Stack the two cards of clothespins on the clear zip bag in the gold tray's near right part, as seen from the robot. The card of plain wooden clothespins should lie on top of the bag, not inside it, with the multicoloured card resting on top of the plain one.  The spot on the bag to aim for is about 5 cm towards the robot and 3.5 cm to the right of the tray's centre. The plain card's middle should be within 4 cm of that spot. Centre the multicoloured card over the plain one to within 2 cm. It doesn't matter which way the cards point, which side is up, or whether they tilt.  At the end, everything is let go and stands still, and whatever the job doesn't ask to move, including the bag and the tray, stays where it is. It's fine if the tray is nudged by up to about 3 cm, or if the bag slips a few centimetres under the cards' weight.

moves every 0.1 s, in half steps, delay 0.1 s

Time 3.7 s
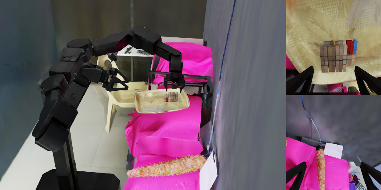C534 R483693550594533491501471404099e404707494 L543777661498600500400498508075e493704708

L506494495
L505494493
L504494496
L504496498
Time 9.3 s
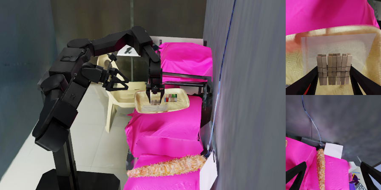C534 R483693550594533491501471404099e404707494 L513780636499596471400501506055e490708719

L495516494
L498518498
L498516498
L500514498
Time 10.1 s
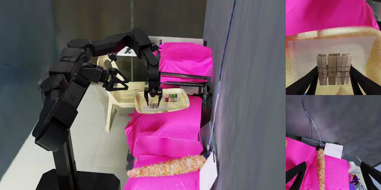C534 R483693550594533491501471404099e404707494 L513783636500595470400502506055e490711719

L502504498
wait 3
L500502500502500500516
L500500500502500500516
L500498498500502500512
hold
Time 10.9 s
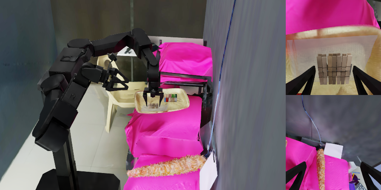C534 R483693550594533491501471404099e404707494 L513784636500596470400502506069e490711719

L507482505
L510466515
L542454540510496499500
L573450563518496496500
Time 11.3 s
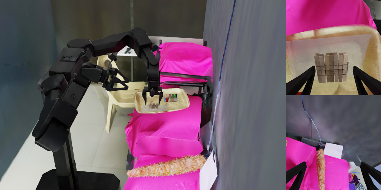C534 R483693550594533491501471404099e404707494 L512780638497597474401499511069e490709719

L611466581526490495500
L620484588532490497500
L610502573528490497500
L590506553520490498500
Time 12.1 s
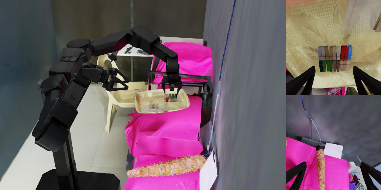C534 R483693550594533491501471404099e404707494 L540779659501600500400501506069e492704711

hold
hold
L502494500
L504494500
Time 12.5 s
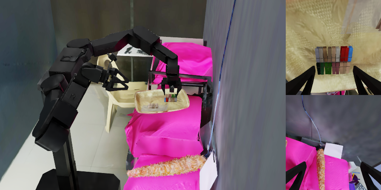C534 R483693550594533491501471404099e404707494 L539781660500600501400500506069e492704710

L504494498
L504494498
L502496498
hold
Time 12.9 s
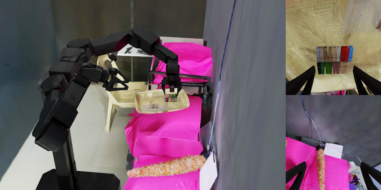C534 R483693550594533491501471404099e404707494 L539780660500600501400500506069e492704710

hold
hold
L498512498500498500517
L498524496500496500517
L496532498500498502510
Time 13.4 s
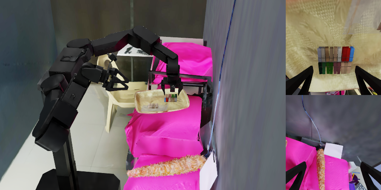C534 R483693550594533491501471404099e404707494 L540780659501600500400501504081e492704710

L492536501
L492536501
L494530503
L496520502
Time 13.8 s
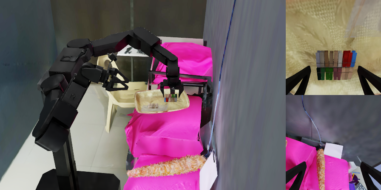C534 R483693550594533491501471404099e404707494 L540784659501600499400501504086e493706710

L496516502
L496514502
L496512502
L496514502
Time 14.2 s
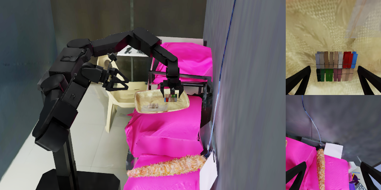C534 R483693550594533491501471404099e404707494 L540785659501600500400501504086e493706710

L496510502
L498506502
hold
hold
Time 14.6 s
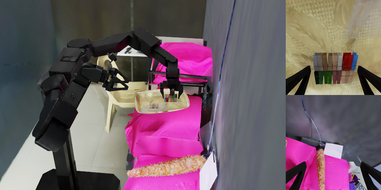C534 R483693550594533491501471404099e404707494 L539786659500600500400500504086e493707710

L500500500500500500478
L500500500500500500478
L500500500500500500489
L500500500500500500492
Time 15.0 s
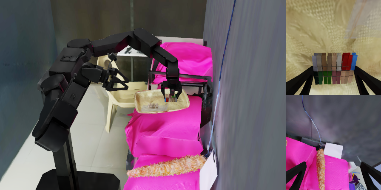C534 R483693550594533491501471404099e404707494 L539786659500600500400500504072e493707710

L500500500500500500492
L500500500500500500492
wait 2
L500486500
L498474500
L484444486494502499490
L471420473486502497490
L443424452478506498490
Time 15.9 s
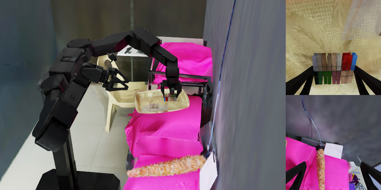C534 R483693550594533491501471404099e404707494 L537780655500600497400500504072e492705711

L422446446474504499490
L401480436472506501490
L390496429472510501490
L406508443478510502490
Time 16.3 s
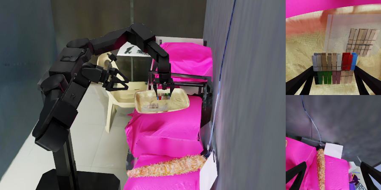C534 R483693550594533491501471404099e404707494 L523773642503598478400503502072e490702717

L419524460482510504490
L454526485490504503490
L472516499
L492510505
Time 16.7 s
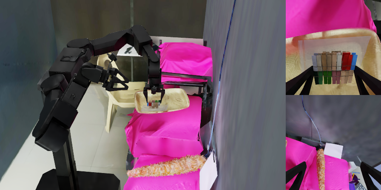C534 R483693550594533491501471404099e404707494 L514778636500596472400502506072e490706718

L492512505
L493514507
L493510507
L493504507
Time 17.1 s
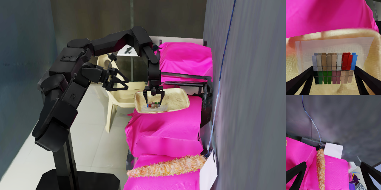C534 R483693550594533491501471404099e404707494 L514781635500596471400502506072e490707718

L493502507
L493502507
L493502507
L493502507
L493502507
L494502505
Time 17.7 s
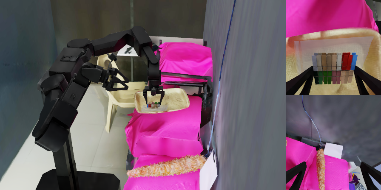C534 R483693550594533491501471404099e404707494 L513781636500596471400502506072e490707718

L498502502
L498500502
hold
L500498502500500500516
L502498500500500500516
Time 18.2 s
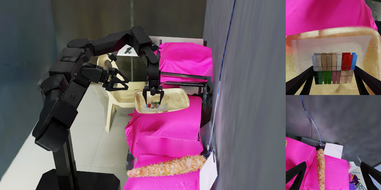C534 R483693550594533491501471404099e404707494 L513781636500596471400502506073e490708719

L502498500500500498512
hold
L501482506
L501464510
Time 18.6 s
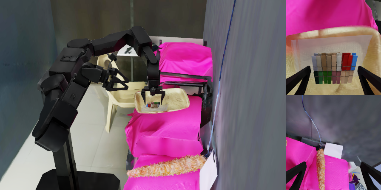C534 R483693550594533491501471404099e404707494 L512781637500596471400502506086e489706720

L501436512
L507408511
L511402505497500494500
L508410503
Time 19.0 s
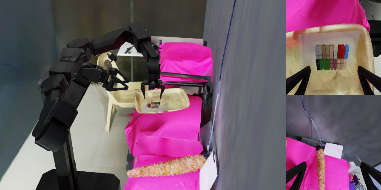C534 R483693550594533491501471404099e404707494 L512771639498596472400500506086e487702722

L506436499
L508454499
L506474499
L508482497
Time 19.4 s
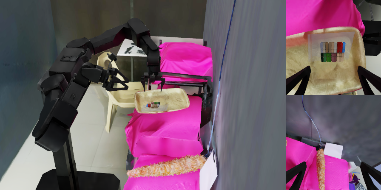C534 R483693550594533491501471404099e404707494 L512762640499596472400501506086e485697723

L508484497
L508484497
L508484497
L508484497
L506488497
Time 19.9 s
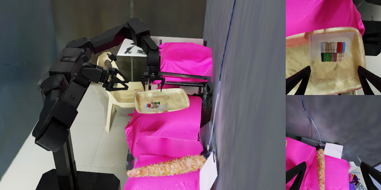C534 R483693550594533491501471404099e404707494 L512761640499596471400501506086e485696723

L504494500
L502496500
L504496500
hold
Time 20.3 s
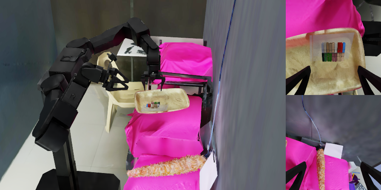C534 R483693550594533491501471404099e404707494 L512760640500596471400502506086e484696723

hold
hold
hold
hold
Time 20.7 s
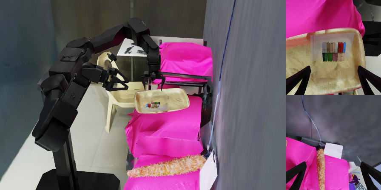C534 R483693550594533491501471404099e404707494 L512759640500596471400502506086e484696723

hold
hold
hold
hold
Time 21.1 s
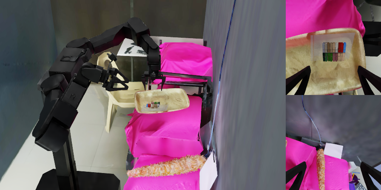C534 R483693550594533491501471404099e404707494 L513759640500596471400502506086e484696723

hold
hold
hold
hold
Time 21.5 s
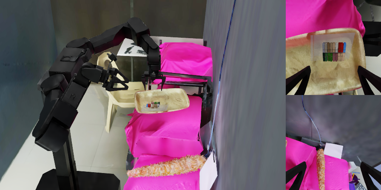C534 R483693550594533491501471404099e404707494 L513759640500596471400502506086e484696723

done
